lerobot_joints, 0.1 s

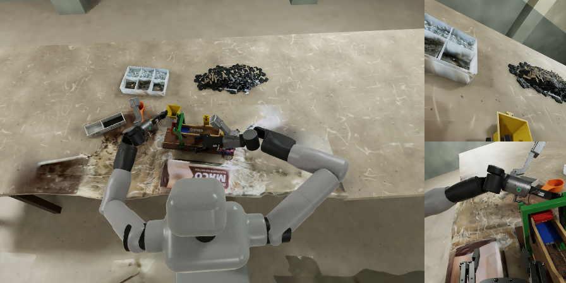R joints 107 53 -118 -110 100 6 24, 404 39 171, 15 93 -34, 94 -25 -25, 63. L joints -40 36 31 -76 -82 36 8, 668 213 50, 79 -43 -44, -17 -84 52, 20. Camera -122 -22 1145, 48 -1 -88, -5 -100 -1
{"right_j1.pos": 106.7, "right_j2.pos": 53.5, "right_j3.pos": -118.3, "right_j4.pos": -110.1, "right_j5.pos": 99.6, "right_j6.pos": 6.3, "right_j7.pos": 23.8, "right_grip.pos": 90, "left_j1.pos": -39.9, "left_j2.pos": 36.4, "left_j3.pos": 30.7, "left_j4.pos": -76.0, "left_j5.pos": -82.1, "left_j6.pos": 36.4, "left_j7.pos": 7.7, "left_grip.pos": 29}

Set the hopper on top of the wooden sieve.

{"right_j1.pos": 106.7, "right_j2.pos": 53.5, "right_j3.pos": -118.3, "right_j4.pos": -110.1, "right_j5.pos": 99.6, "right_j6.pos": 6.3, "right_j7.pos": 23.8, "right_grip.pos": 90, "left_j1.pos": -42.3, "left_j2.pos": 33.6, "left_j3.pos": 32.5, "left_j4.pos": -71.0, "left_j5.pos": -79.8, "left_j6.pos": 34.7, "left_j7.pos": 5.3, "left_grip.pos": 26}
